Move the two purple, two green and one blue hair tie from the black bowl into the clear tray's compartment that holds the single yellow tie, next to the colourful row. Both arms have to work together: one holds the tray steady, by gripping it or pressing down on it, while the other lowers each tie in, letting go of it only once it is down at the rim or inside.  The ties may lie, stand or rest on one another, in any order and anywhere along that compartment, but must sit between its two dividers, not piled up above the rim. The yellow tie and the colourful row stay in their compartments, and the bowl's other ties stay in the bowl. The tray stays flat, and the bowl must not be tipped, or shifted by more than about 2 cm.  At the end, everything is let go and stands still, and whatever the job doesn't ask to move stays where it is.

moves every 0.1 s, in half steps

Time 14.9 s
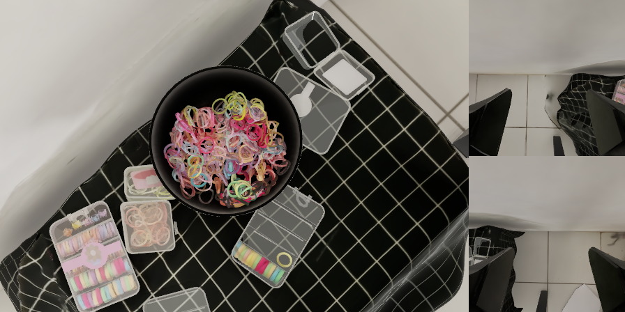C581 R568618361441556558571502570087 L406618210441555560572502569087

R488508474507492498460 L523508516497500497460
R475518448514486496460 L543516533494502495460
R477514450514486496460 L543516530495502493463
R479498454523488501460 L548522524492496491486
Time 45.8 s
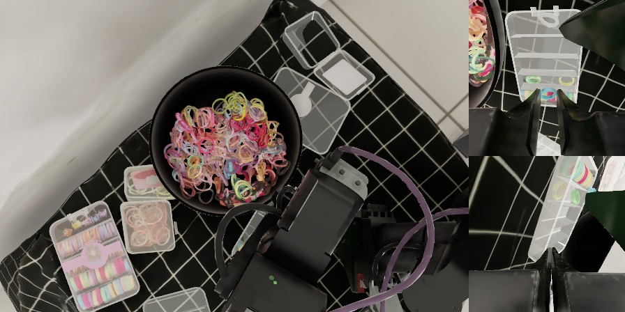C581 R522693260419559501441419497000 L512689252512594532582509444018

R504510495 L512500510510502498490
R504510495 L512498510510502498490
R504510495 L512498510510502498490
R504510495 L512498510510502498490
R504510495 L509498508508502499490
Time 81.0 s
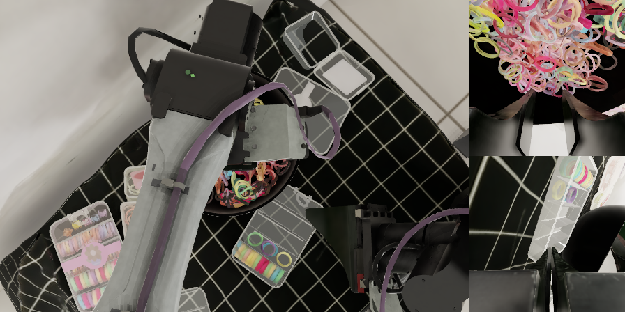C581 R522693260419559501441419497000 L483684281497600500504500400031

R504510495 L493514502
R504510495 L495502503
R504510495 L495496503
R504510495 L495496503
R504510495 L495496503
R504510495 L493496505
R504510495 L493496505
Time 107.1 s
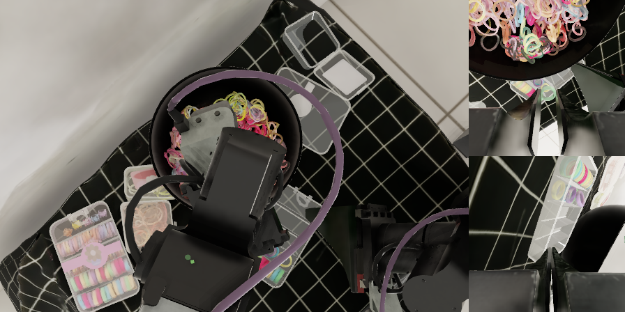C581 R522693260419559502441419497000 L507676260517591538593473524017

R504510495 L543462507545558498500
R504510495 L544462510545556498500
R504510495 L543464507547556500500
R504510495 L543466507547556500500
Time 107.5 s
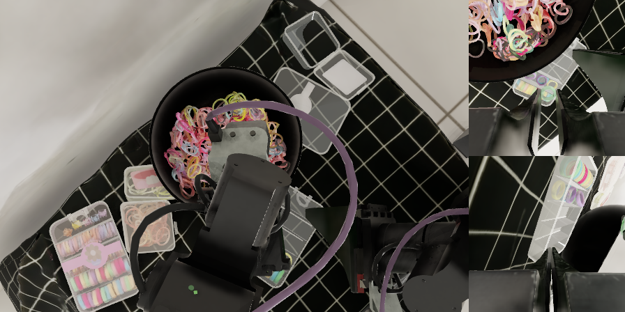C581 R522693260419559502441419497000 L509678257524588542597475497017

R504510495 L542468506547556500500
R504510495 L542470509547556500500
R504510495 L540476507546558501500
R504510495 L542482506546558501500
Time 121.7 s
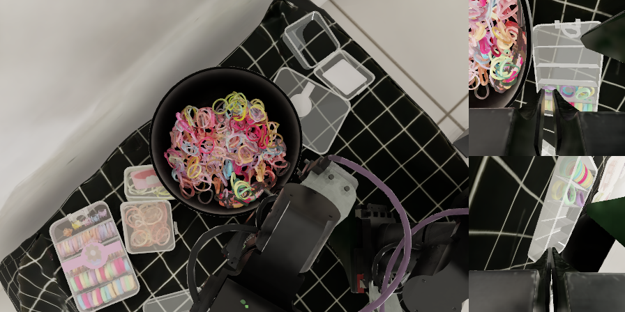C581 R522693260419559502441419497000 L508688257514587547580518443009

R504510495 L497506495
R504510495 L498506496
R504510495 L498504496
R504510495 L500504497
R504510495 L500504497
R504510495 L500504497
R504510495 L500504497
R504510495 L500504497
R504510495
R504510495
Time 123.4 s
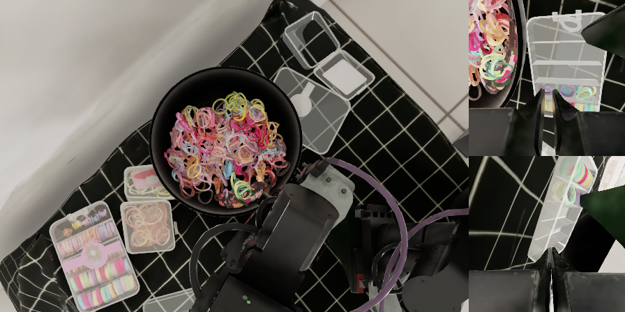C581 R522693260419559502441419496000 L508692256513589544580517442009

R500510490 L498512499
R502510488 L497514497496500502500
R500510487 L497520497
R500510487 L497520497
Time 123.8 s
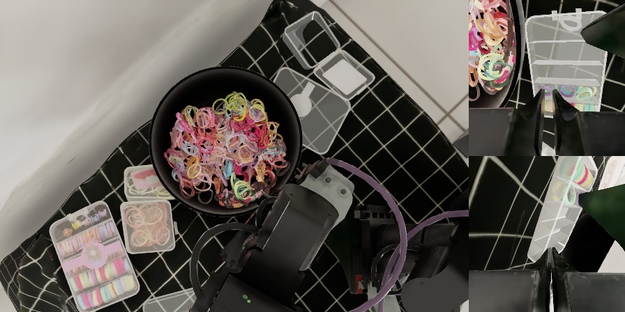C581 R522693260419559503441419496000 L508692255513589544580517442009

R500510487498496496500 L497522495495498503500
R500510487497496497500 L495526493493498505500
R500510487497496497500 L495526493493498505500
R500508487497494497500 L497526495493500505500
R500510487497494497500 L495526493493500505500
R500510487497494497500 L495526493493498505500
R500510487497494497500 L495526493493498505500
R500510487497494497500 L497526495493498505500
R500508487497494497500 L495526493493500505500
R500510487497494497500 L495526493493500505500
R500510487497494497500 L498508499499500502500
R500510487495494496500 L502492501501500498500
R500510487495494496500 L503476505505500497500
R500508487497494497500 L505460509509500495500
R500510487497494497500 L507444514515500491500
R500510487497494497500 L509430515519500490500
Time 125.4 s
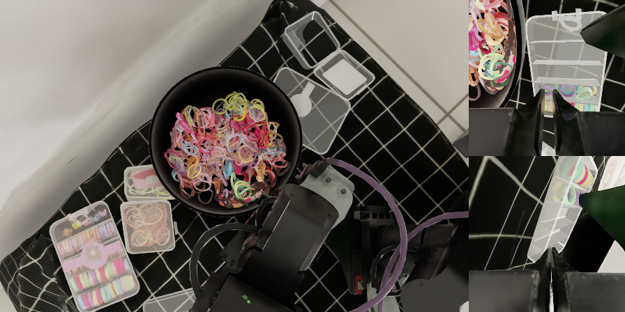C581 R522693260419559503441419496000 L508691256513588545580517442009

R494482479490494502500 L503414505521500487500
R487456471485494509500 L499406494524500486500
R483436468479494513500 L489406475524500486500
R481414463475494518500 L484408463524500486500
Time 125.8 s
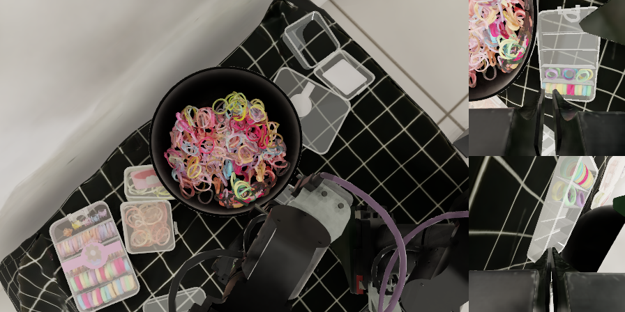C581 R523693260420560502440420495000 L506682252517584551581518444009

R477402462472496521530 L483414458524500486536
R472394461470496527530 L486416460523500488536
R469400462471498528523 L493432474519500490522
R472414464473498527500 L497446485515500491500
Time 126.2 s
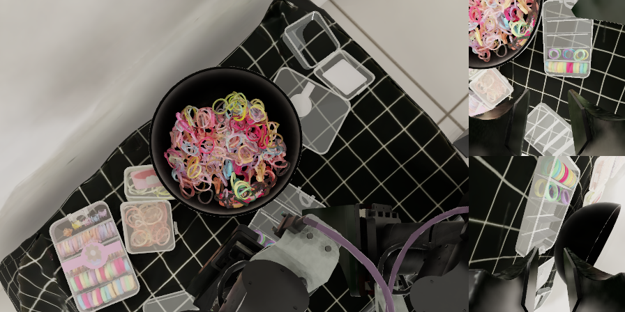C581 R523688259419559500441419498029 L503672247521578559581519445044

R473420467474498525500 L496458492511498493500
R473418467474498525500 L496464492509498495500
R473414467474496525500 L496460492509498495500
R473416467476498526500 L498460493509498495500
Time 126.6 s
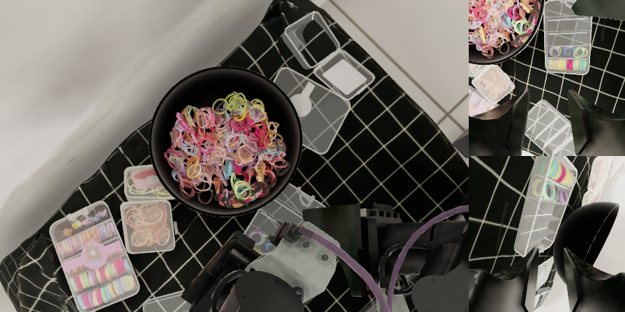C581 R523687259419559499441419499029 L503670245522577560581519445044

R473420467476498526500 L500466497509498495500
R473424470477498525500 L500470497508498496500
R473424470477498525500 L501474498508498496500
R473426470477498525500 L501474498508498496500
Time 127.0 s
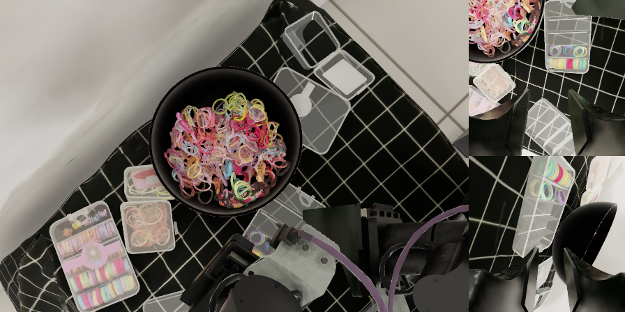C581 R523686259419558499442419499029 L503669245522577560581519445044

R473426470477498525500 L501472498508498496500
R475430471478498523500 L500476500508498496500
R476444472482498522500 L499484502505498497500
R481460476486498517500 L499496502
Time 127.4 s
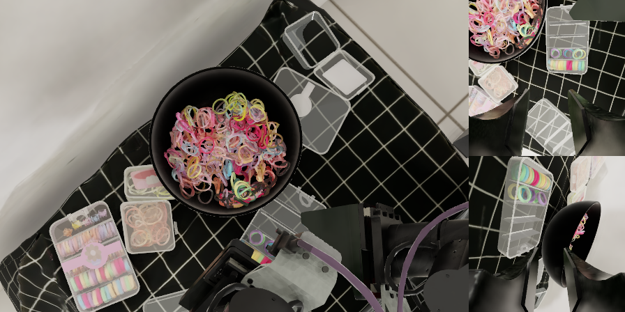C581 R521680257416553495446416504029 L503666245523574563582520446044

R484472482490498512500
R486478486492498509500
R490484490495498506500
R494488492
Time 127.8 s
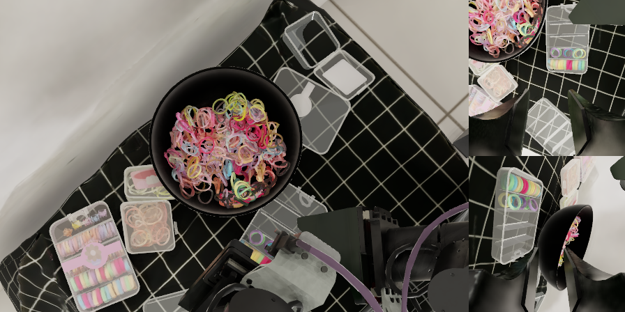C581 R520678256414550493450414507029 L503666245523574563582520446044

R494492495
R497494497
R497496497
hold
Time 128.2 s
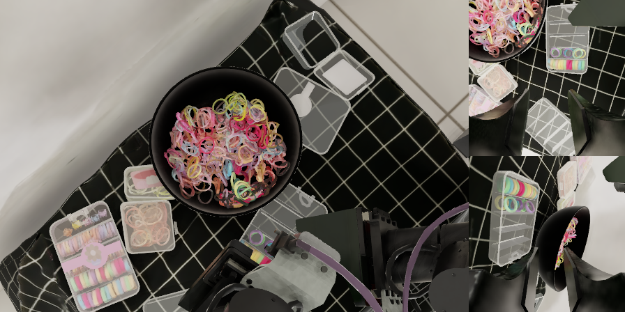C581 R519677255413549492451413507029 L503666245523574563582520446044

hold
hold
hold
hold
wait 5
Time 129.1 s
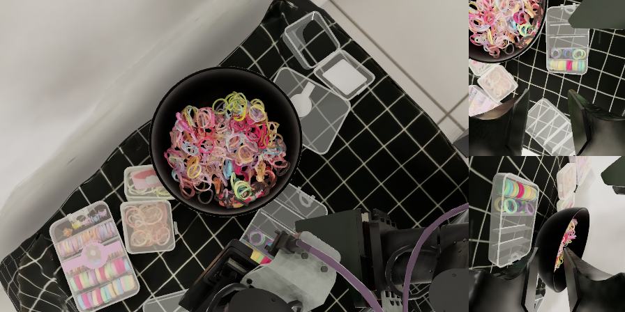C581 R519677255413549492450413507029 L503666245523574563582520446044

hold
hold
hold
hold
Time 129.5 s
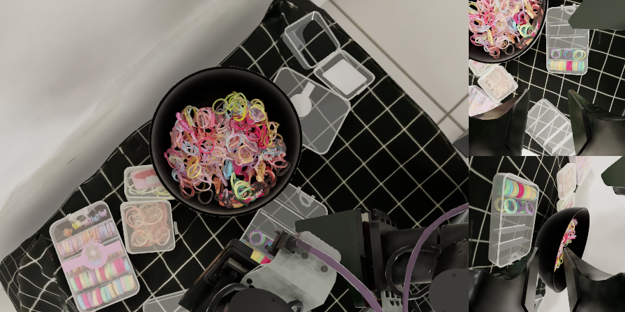C581 R519677255413549492450413507029 L503666245523574563582520446044

hold
hold
hold
hold
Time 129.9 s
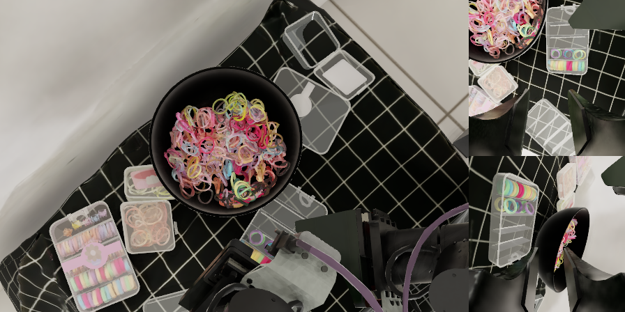C581 R519677255413549492450413507029 L503666245523574563582520446044

hold
hold
hold
hold
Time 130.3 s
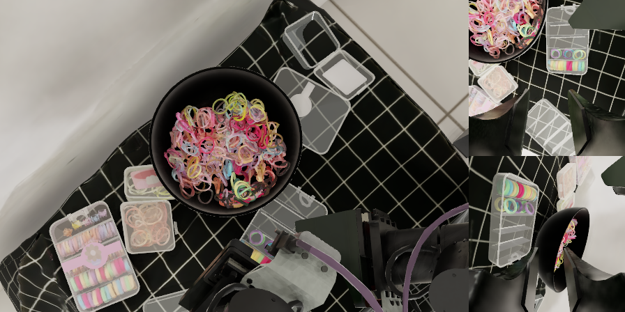C581 R519677255413549492450413507029 L503666245523574563582520446044

done
